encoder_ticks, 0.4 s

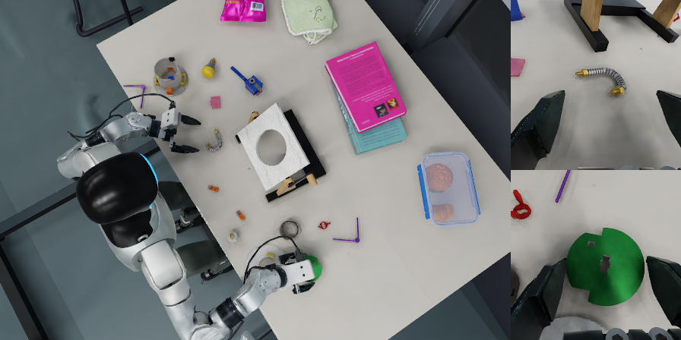R joints 4 -53 -8 -15 73 37 -29, 286 -320 31, 73 -22 -64, -30 -95 -3, 70. L joints 24 28 16 -33 -30 27 -38, 217 161 38, 75 -55 -37, -51 -83 21, 83. Camera 157 -260 1229, 12 20 -97, 85 -53 0
2088,1445,1952,1877,2877,2472,1721,70,2322,2372,2235,1678,1709,2353,1612,83

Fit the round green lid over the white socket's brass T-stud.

2236,1413,1910,1824,2703,2299,1980,58,2322,2372,2235,1678,1709,2353,1612,83
